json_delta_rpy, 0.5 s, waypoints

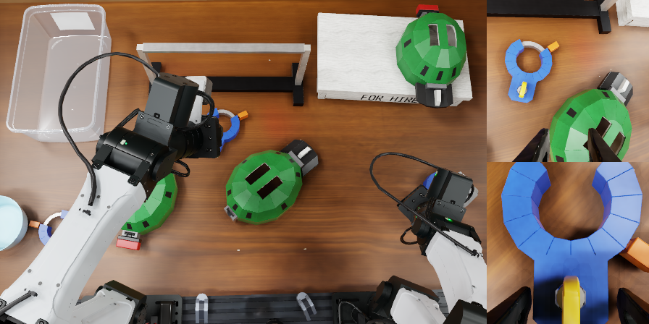R 203 -371 17, 32 -36 -88, -76 -65 -1, 59. L 313 82 206, 45 -38 -81, -16 -93 34, 27. Camera 30 32 894, 31 -1 -95, -2 -100 0

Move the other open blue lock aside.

{"right": {"position": {"x": 4.2, "y": -1.5, "z": 2.8}, "rotation": {"roll": 0.0, "pitch": -0.3, "yaw": 0.0}, "grip": 0.63}, "left": {"position": {"x": 51.2, "y": 7.9, "z": -105.9}, "rotation": {"roll": 23.2, "pitch": 20.4, "yaw": -11.6}, "grip": 0.30}}
